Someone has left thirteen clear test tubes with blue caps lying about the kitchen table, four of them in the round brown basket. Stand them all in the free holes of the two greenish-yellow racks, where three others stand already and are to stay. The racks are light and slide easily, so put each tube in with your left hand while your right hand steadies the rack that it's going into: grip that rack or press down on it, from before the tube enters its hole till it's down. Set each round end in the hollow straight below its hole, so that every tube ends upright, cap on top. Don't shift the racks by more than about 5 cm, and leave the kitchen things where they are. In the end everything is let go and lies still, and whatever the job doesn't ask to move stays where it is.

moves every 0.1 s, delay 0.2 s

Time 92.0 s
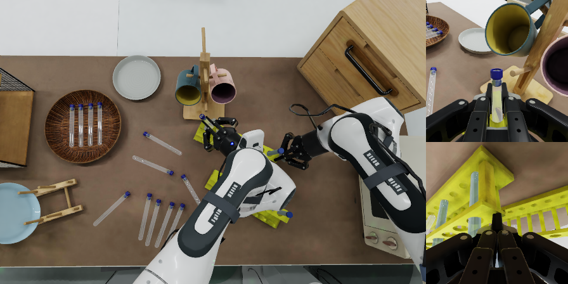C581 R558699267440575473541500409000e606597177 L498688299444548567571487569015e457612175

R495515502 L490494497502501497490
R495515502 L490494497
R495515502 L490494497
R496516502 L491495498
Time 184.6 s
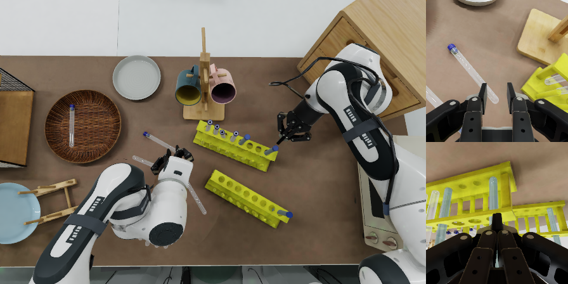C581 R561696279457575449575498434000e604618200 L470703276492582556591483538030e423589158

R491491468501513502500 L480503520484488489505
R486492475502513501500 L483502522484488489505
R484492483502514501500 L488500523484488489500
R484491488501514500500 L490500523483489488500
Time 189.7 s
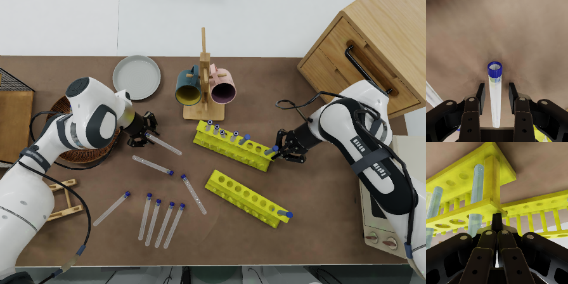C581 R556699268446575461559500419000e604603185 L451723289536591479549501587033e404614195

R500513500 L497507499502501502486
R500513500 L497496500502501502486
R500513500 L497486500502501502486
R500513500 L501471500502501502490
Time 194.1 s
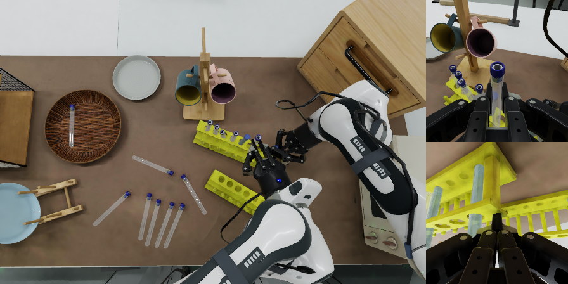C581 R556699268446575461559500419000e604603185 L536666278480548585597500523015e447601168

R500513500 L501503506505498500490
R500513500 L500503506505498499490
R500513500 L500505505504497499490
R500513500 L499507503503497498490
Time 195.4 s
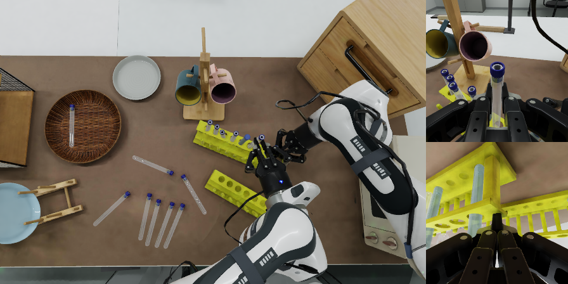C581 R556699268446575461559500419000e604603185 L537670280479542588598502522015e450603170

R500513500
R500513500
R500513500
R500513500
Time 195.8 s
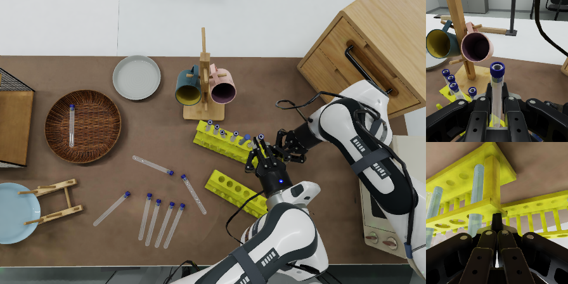C581 R556699268446575461559500419000e604603185 L537669281478541588597501524015e450604170

R500513500
R500513500
R500513500 L499502499501501500490
R500513500 L499504499502501500490
R500513500 L499508498
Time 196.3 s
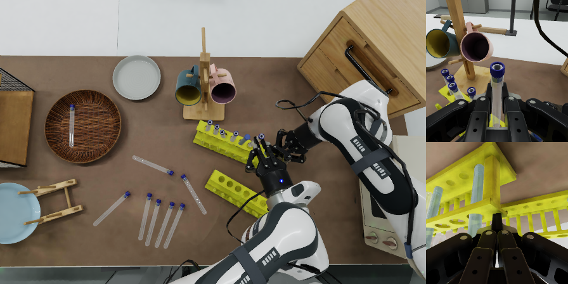C581 R556699268446575461559500419000e604603185 L537669281478541588597501524015e451604171

R500513500 L499511498
R500513500 L498513497
R500513500 L497513497
R500513500 L497514497
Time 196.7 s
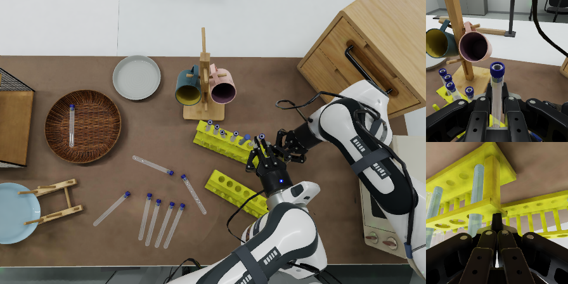C581 R556699268446575461559500419000e604603185 L538671281479540589597500523015e451605171

R500513500 L496514497
R500513500 L496516497
R500513500 L496518498
R500513500 L496520498
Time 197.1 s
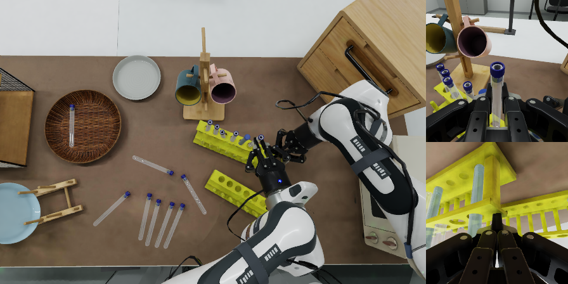C581 R556699268446575461559500419000e604603185 L538675281479540589597500523015e452606172

R500513500 L496522498
R500513500 L496523498
R500513500 L497523498
R500513500 L497523498
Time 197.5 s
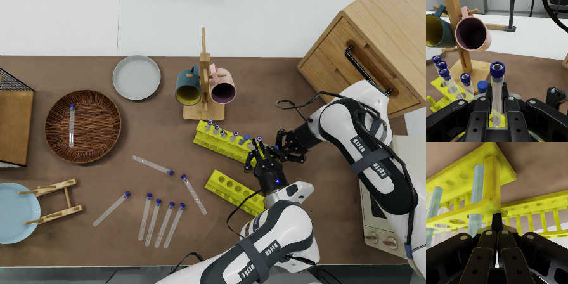C581 R556699268446575461559500419000e604603185 L538681281479540589597500523015e453608174

R500513500 L497522498
R500513500 L496516498
R500513500 L496514499
R500513500 L496512499
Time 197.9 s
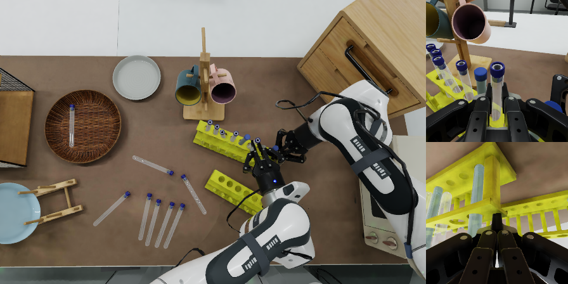C581 R556699268446575461559500419000e604603185 L538687281479540589597500523015e454610175

R500513500 L496511499
R500513500 L496511498
R500513500 L496511498
R500513500 L496510498499500500490
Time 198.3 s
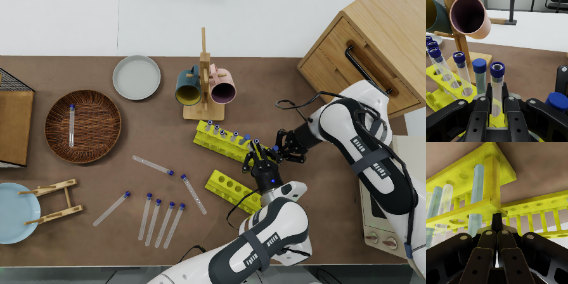C581 R556699268446575461559500419000e604603185 L538690281479540589597500523015e455611176

R500513500 L495509498
R500513500 L495509498
R500513500 L495507498
R500513500 L495507498
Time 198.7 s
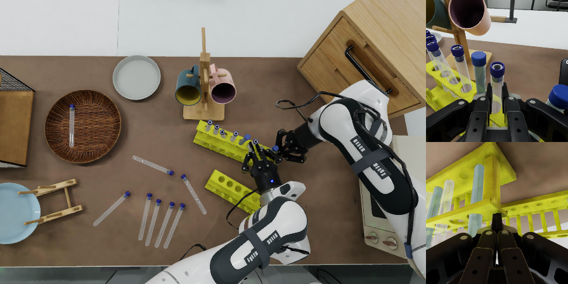C581 R556699268446575461559500419000e604603185 L538692281478540589597500523015e455612177

R500513500 L496507498
R500513500 L496507498
R500513500 L496507497
R500513500 L496507497
R500513500 L496507497
R500513500 L496507497
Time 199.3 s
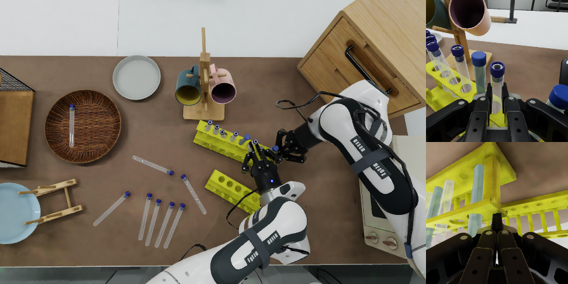C581 R556699268446575461559500419000e604603185 L538692281478540589597500524015e456612177

R500513500 L496507497
R500513500 L496507497
R500513500 L496507497
R500513500 L496507497
R500513500 L496507497
R500513500 L496501497
R500513500 L496495497
R500513500 L496491497
R500513500 L496488498
R500513500 L496488498499500501490
R500513500 L496487499
R500513500 L497487499
R500513500 L497487499
R500513500 L497487498
R500513500 L497487498
R500513500 L497487498
R500513500 L497489498
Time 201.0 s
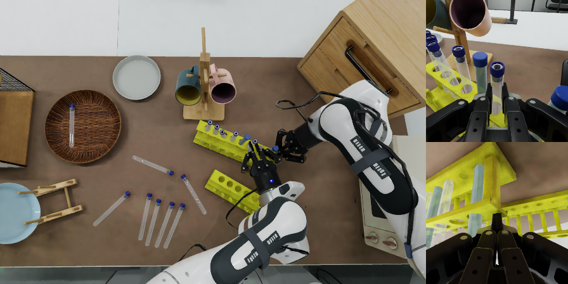C581 R556699268446575461559500419000e604603185 L538692281478540589597500524015e455611176

R500513500 L498492499
R500513500 L498497499
R500513500
R500513500 L500503500
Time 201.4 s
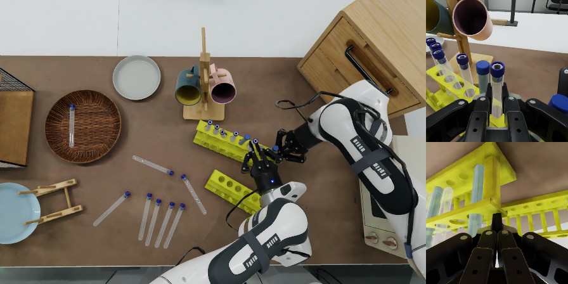C581 R556699268446575461559500419000e604603185 L537688281478540589597501524015e455610175

R500513500 L501503501
R500513500 L502502501
R500513500 L502502501
R500513500 L502502501
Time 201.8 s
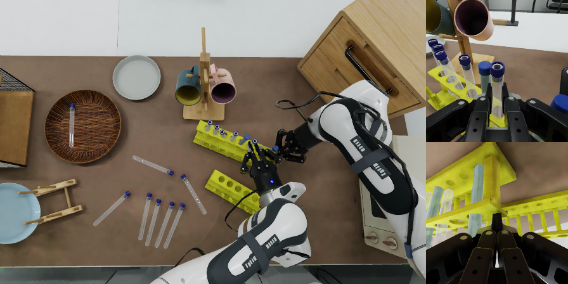C581 R556699268446575461559500419000e604603185 L536689281478540589597501524015e454609175

R500513500 L502502501
R500513500 L502502501
R500513500 L502502501
R500513500 L502502500
R500513500 L502501500
R500513500 L503504500502500500490
R500513500 L504507501
R500513500 L503510501
R500513500 L504510501503500500490
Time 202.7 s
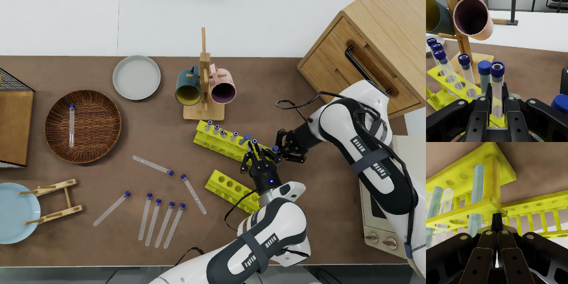C581 R556699268446575461559500419000e604603185 L536690281478540589597501524015e454610175

R500513500 L504506501504500499490
R500513500 L504504501503500499490
R500513500 L502504501
R500513500 L502506500
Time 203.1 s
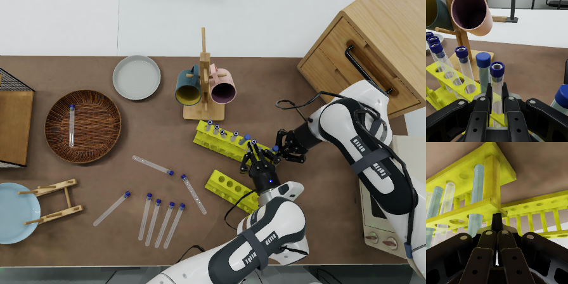C581 R556699268446575461559500419000e604603185 L537692281478541589597502523015e455611176

R500513500 L502507500
R500513500 L502507500
R500513500 L502507500
R500513500 L501507500
R500513500 L501507500
R500513500 L501507500
R500513500 L501507499
R500513500 L501506499
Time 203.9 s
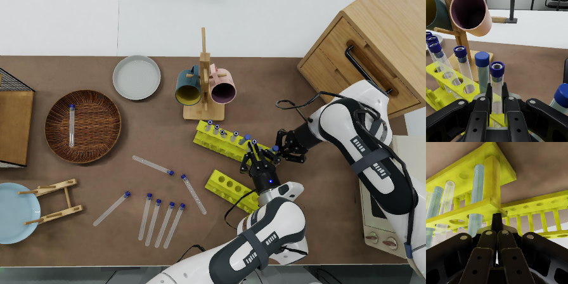C581 R556699268446575461559500419000e604603185 L537692281479539589597501523015e455611176

R500513500 L500506499
R500513500 L500506499
R500513500 L500506499
R500513500 L500506499
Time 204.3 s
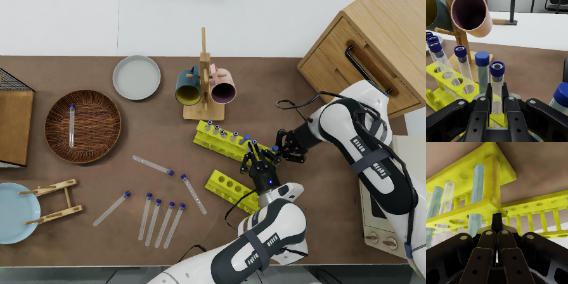C581 R556699268446575461559500419000e604603185 L537692281478538590597501523015e455611176

R500513499 L500506499
R500513500 L500506499
R500513500 L500504499
R500513500 L500502499
R500513500 L500502499
R500513499 L500502499
R500513500 L500502499499500500514
R500513500 L500502499499500500508
R500513500 L501499495499500500508
R500513500 L502494493
R500513500 L503483489
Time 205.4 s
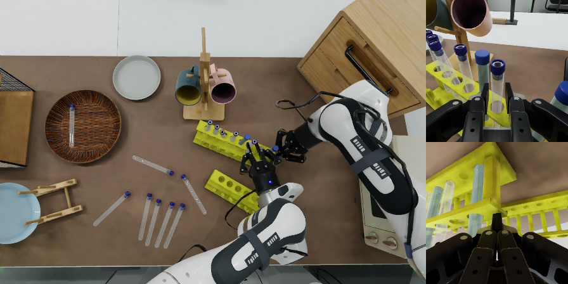C581 R556699268446575461559500419000e604603185 L537695280478539590597501523023e456611176

R500513499 L503476486
R500513500 L499472483
R500513500 L495469481
R500513500 L483467476500498500500
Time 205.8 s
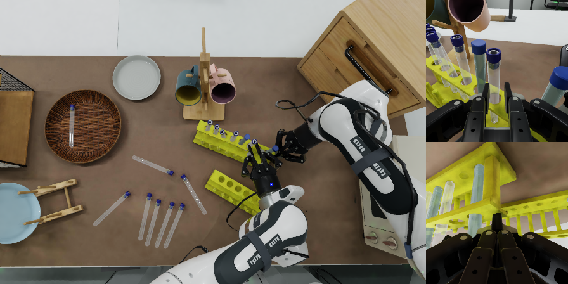C581 R556699268446575461559500419000e604603185 L539695278479540589597500522023e456611175

R500513499 L472466470499498501500
R500513500 L460469467494496500500
R500513500 L451471465489494498500
R500513499 L458475474491495499500
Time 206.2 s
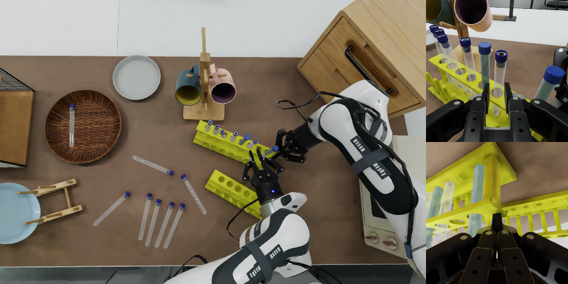C581 R556699268446575461559500419000e604603185 L537691271478542588597500524023e453607172

R500513500 L457479476487496498500
R500513500 L456485475483496497500
R500513500 L465487480485497498500
R500513499 L462487480485497497500
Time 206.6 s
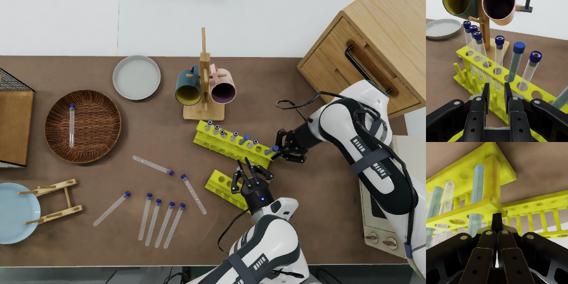C581 R556699268446575461559500419000e604603185 L526689264473554580595499532023e447599166

R500513500 L460490478483497496500
R500513500 L467491480486499496500
R500513500 L463492481485498495500
R500513500 L460495479484498494500
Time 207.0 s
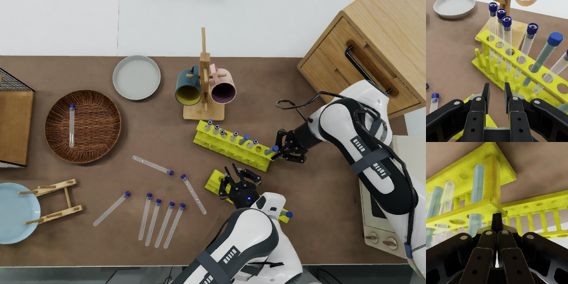C581 R556699268446575461559500419000e604603185 L516690259472568567592500538023e440595161

R500513500 L468494482487499496500
R500513500 L465497482486499495507
R500513500 L463501481484499493507
R500513500 L461506480481498491509
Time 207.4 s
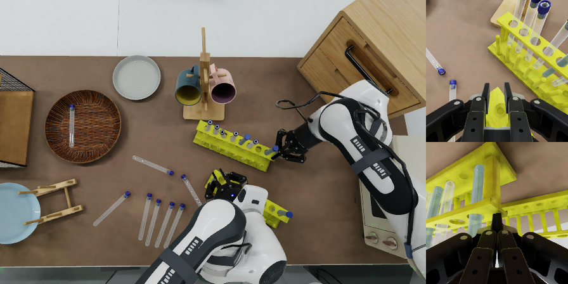C581 R556699268446575461559500419000e604603185 L507693255473579554590501543023e435591157

R500513500 L459508483481498490500
R500513500 L462510486481498489505
R500513499 L466512487481499488500
R500513500 L472513489481499487500
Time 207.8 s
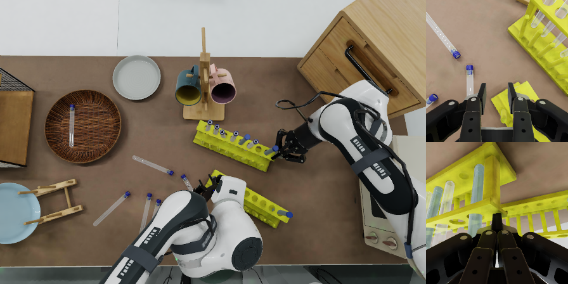C581 R556699268446575461559500419000e604603185 L496699250479592534587502549032e431589154

R500513500 L476513492481500487500
R500513499 L481512494481501487500
R500513500 L485513496481501486500
R500513500 L492507499487502489500
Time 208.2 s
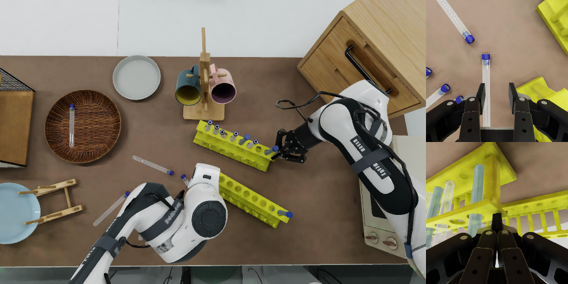C581 R556699268446575461559500419000e604603185 L488706246490599511585502553035e428589154

R500513500 L494508500486503489500
R500513500 L497506499485503489500
R500513500 L499502500487504491500
R500513500 L499501503486504490500
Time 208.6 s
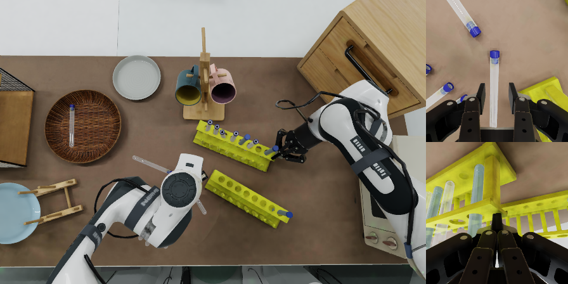C581 R556699268446575461559500419000e604603185 L485712245501600496584501555035e427590158

R500513500 L501499503486504490500
R500513499 L501498503486504489500
R500513500 L501498504486505489500
R500513500 L502498504485505488500
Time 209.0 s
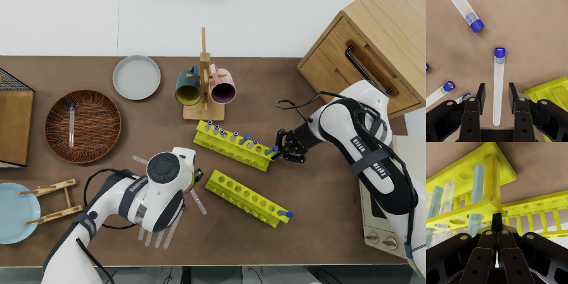C581 R556699268446575461559500419000e604603185 L484715244509598482583502555035e426592164

R500513500 L503496505488505490500
R500513499 L504495506491505491500
R500513499 L504493506494505492500
R500513499 L504490504497505494500
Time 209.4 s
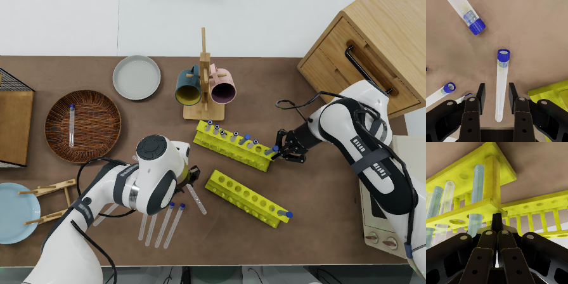C581 R556699268446575461559500419000e604603185 L483718244516594470584503555035e424595171

R500513499 L504488504498504495500
R500513500 L503487503499504496500
R500513500 L503486503500504496500
R500513500 L502486503500504496500
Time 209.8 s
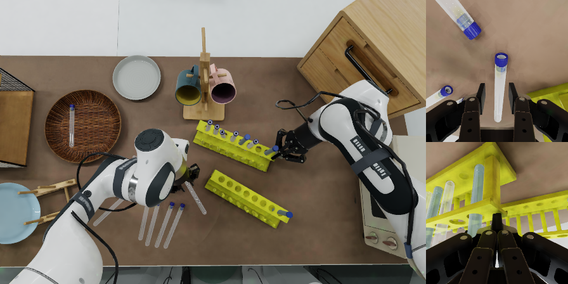C581 R556699268446575461559500419000e604603185 L483719244519593467584503554035e424596174

R500513500 L501488503500503497500
R500513500 L500491501
R500513500 L500495499
R500513500 L500498498
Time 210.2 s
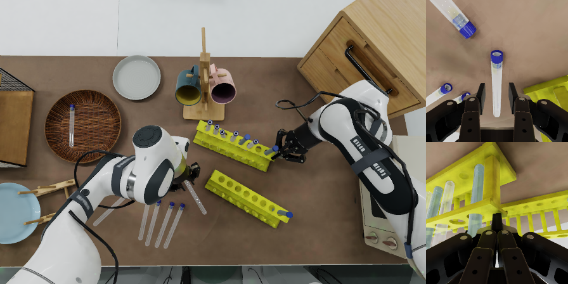C581 R556699268446575461559500419000e604603185 L484716245520592466585500552035e423596174

R500513500 L500499497
R500513500 L500499498
R500513499 L499499498
R500513500 L498500498
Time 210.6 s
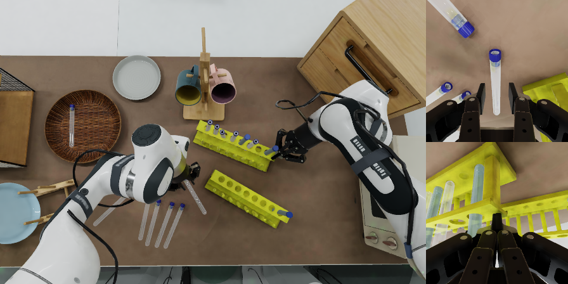C581 R556699268446575461559500419000e604603185 L484715245521592466586500551035e423596174

R500513499 L498500498
R500513500 L498501498
R500513499 L499501498
R500513499
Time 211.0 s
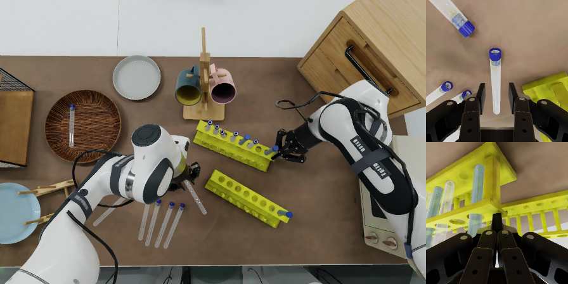C581 R556699268446575461559500419000e604603185 L484715245521592466586500551035e423596173

R500513500
R500513500
R500513500
R500513499
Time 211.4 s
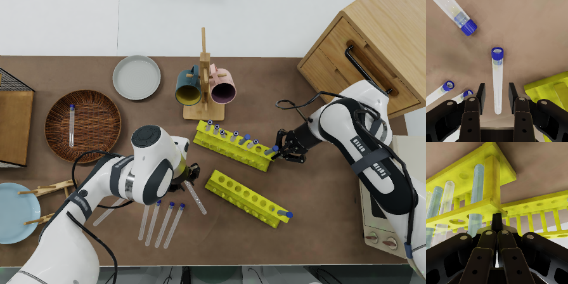C581 R556699268446575461559500419000e604603185 L484715244520592466586500551035e423596173

R500513499 L501507502
R500513500 L501513502
R500513499 L501519502
R500513500 L502523504
R500513499 L503524506
R500513499 L503524507
R500513500 L503521507
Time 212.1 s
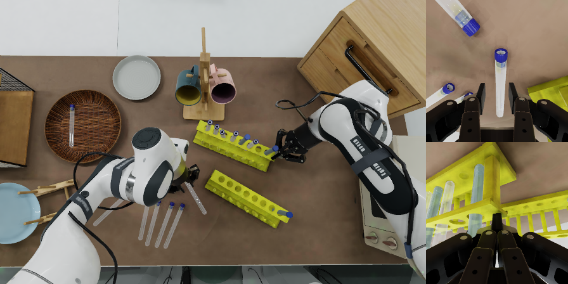C581 R556699268446575461559500419000e604603185 L483719243520592465586501552035e423596174

R500513499 L503519507
R500513499 L502515507
R500513499 L502513507
R500513500 L502511507502502500466
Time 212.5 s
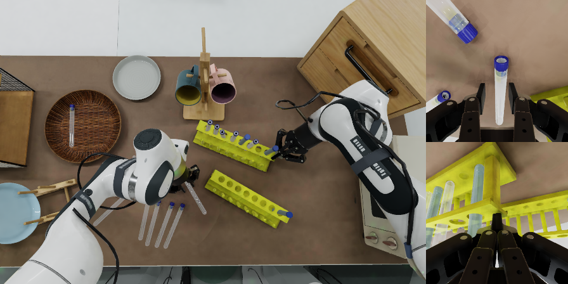C581 R556699268446575461559500419000e604603185 L484722243521591465585501553035e423598176

R500513499 L502510507502502500466
R500513500 L502509507502502501469
R500513499 L502509507502502501486
R500513499 L502499507502502501486
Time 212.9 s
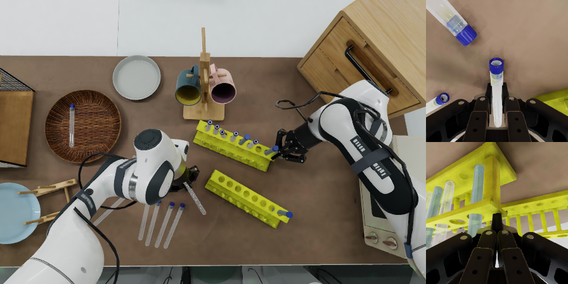C581 R556699268446575461559500419000e604603185 L484723243521591465585500553015e423598176

R500513499 L502488507502501500486
R500513499 L505473508502502501490
R500513499 L507459508503502502490
R500513499 L513446507507506505490
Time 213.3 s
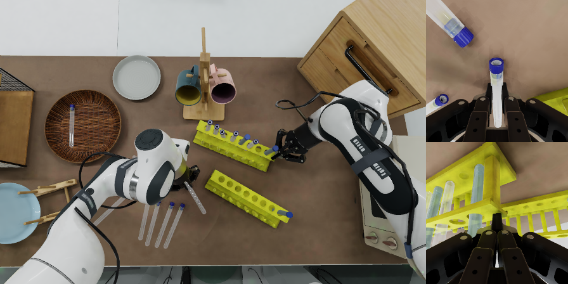C581 R556699268446575461559500419000e604603185 L484722245521592467586499552015e423597175

R500513500 L516437505510509508490
R500513500 L521435504513511510490
R500513499 L525436504515512511490
R500513499 L528440505516511510490
